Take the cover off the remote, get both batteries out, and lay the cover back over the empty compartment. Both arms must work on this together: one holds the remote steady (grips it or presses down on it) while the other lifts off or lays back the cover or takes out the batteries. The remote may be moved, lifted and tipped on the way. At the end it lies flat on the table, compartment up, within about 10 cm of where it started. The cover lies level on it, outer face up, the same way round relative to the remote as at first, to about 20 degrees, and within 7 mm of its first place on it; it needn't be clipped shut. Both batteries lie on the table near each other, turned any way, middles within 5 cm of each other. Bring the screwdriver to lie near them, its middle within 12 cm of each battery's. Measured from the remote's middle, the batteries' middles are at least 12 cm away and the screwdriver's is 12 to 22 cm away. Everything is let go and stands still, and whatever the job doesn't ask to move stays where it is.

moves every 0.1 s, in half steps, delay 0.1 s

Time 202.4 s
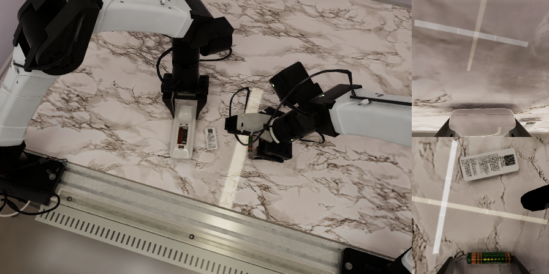C566 R531678320456590502512504599056 L496675337499587451600496491051

R459420510 L497510502
R427420522505500504500 L497510502
R407430524506502503500 L497510502
R401448521504504502500 L497510502
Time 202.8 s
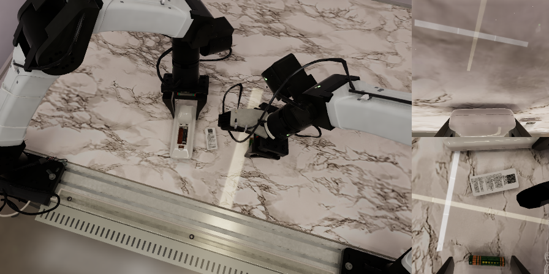C566 R523670321455589501510504599056 L496675337499587451600496491051

R433474516502506499500 L497510502
R437484516499508498500 L497510502
R433482521501510497500 L497510502
R417472528503508501500 L497510502
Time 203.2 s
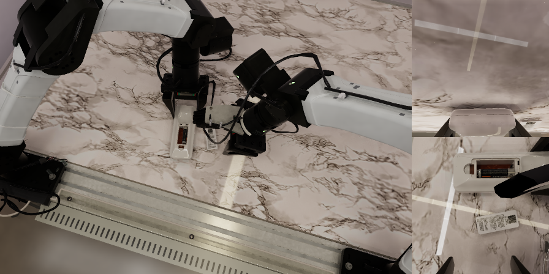C566 R514669321456590499510505599056 L496675337499587451600496491051

R410472525505506501500 L497510502
R425478518503506501500 L497510502
R442484520502508499500 L497510502
R458484520502508499500 L497510502
